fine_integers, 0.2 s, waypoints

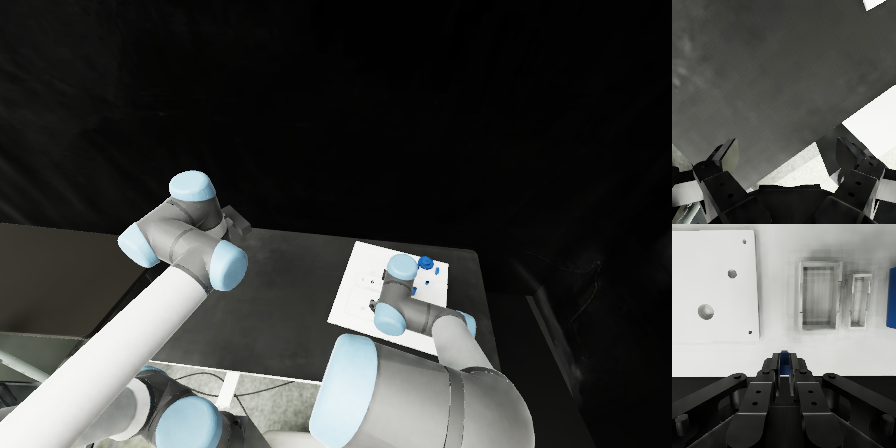R 340 -213 65, 0 0 -100, -27 -96 0, 8. L 336 246 307, 3 0 -100, -68 -74 -2, 85. Camera -127 -43 964, 70 1 -71, 3 -100 3
33968,-21306,6506,-31099,4318,-53,818,33554,24649,30671,-29153,11355,-367,8493

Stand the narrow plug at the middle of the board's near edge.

32807,-21461,4040,-31101,4301,14,47,33546,24652,30657,-29153,11355,-362,8492
